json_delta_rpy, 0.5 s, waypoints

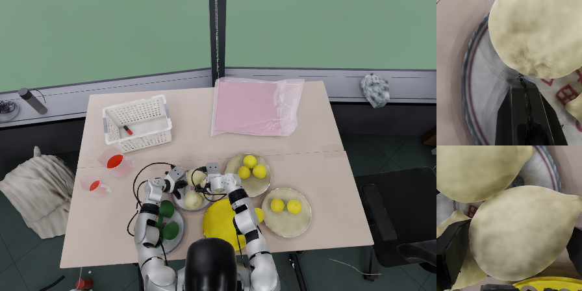R 352 33 41, 20 31 -93, 12 -95 -29, 83. L 382 125 16, 32 -57 -75, -77 -63 15, 0. Camera 22 -19 1097, 44 1 -90, 0 -100 -1

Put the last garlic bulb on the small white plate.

{"right": {"position": {"x": -0.2, "y": -50.0, "z": 60.0}, "rotation": {"roll": 0.0, "pitch": -11.0, "yaw": 12.5}, "grip": 0.89}, "left": {"position": {"x": -8.0, "y": 4.1, "z": -12.0}, "rotation": {"roll": 1.0, "pitch": 2.2, "yaw": 0.6}}}
